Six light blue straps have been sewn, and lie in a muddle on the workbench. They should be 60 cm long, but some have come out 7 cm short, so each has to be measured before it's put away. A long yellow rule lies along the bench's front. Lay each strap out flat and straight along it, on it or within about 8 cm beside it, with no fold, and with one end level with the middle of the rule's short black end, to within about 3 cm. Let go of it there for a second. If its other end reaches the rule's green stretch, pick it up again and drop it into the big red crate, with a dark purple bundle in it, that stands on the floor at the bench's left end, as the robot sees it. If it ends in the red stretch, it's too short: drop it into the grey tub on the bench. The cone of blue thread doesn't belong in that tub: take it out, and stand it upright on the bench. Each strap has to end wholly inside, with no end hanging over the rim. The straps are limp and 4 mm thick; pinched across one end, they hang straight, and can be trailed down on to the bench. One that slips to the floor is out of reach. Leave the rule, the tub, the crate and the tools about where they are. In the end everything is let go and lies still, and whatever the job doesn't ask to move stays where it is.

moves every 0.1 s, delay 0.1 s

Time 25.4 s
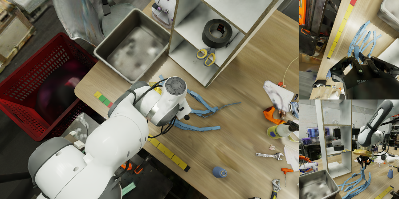C577 R518766303501600498522502598019e462631227

R413469530502509501490
R414470531502509500490
R416472533501509500490
R418474537501508500490
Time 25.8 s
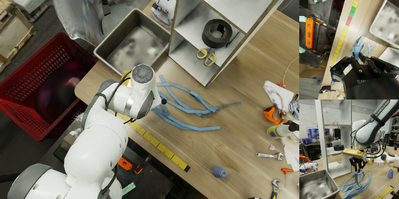C577 R494760312500600499529500596019e459629219

R420476540500508500490
R421479546500509501490
R422480552499509502490
R421482557499510502490
